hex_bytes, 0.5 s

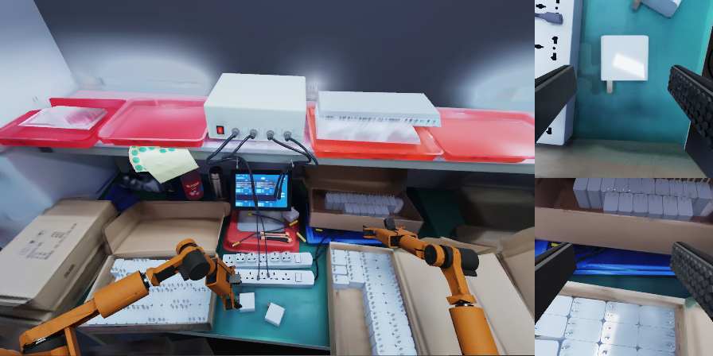R 390 767 559, -1 67 74, 100 -1 2, 73. L -99 882 367, 34 94 3, 8 1 -100, 73. Base. Camera 961, 0 68 73, 100 0 0

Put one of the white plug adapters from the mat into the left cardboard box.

8008008008008008000007C182AA977DC80C804000800800800
